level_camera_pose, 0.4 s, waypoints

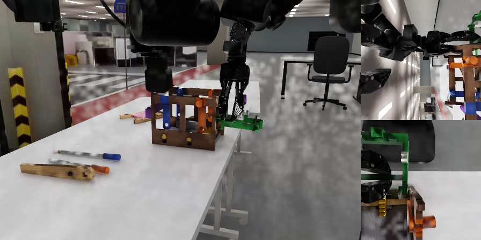R 147 228 864, -13 96 -25, -94 -4 33, 12. L 37 -15 767, 42 4 91, -91 -1 42, 37. Camera 318, 0 27 96, 100 0 0
R537557466487596475406496533012 L509496442542504591409499542037

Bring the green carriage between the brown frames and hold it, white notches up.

R532558468497598482405503532000
